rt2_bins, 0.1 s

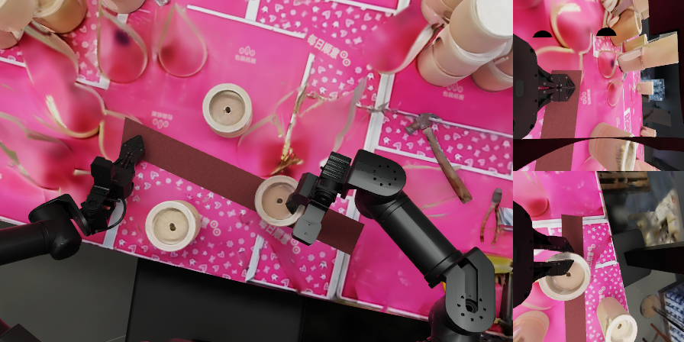R 338 -178 143, -31 8 -95, 29 96 -1, 20. L 444 267 22, 77 -9 -63, -12 -99 0, 0. Camera 364 -69 1352, 4 1 -100, 17 -99 0

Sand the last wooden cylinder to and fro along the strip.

0 132 127 129 129 128 126 255 128 128 130 128 128 128 255
